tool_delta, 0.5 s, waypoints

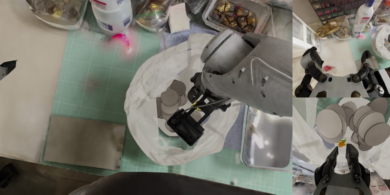R 127 1007 174, -10 99 -10, -72 0 69, 23. L -290 797 234, 35 56 75, 90 0 -43, 120. Camera 1030, 0 98 18, 100 0 0

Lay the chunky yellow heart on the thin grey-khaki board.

R508498505500500500510
